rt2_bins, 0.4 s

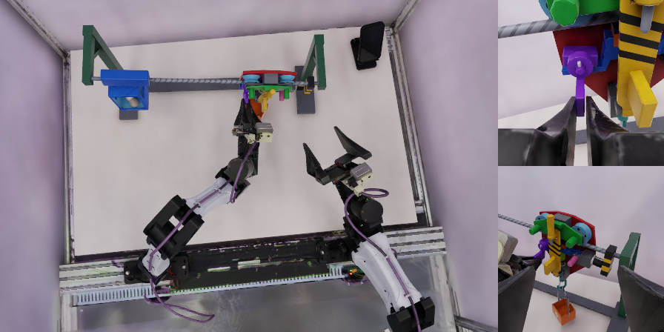R 282 -195 364, 83 36 42, 40 -92 0, 86. L 430 -18 265, 95 -12 28, -5 -96 -27, 8. Camera 40 21 1391, 19 -3 -98, -10 -99 1

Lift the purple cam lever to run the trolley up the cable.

0 128 128 128 128 128 128 1 128 133 130 175 124 134 252
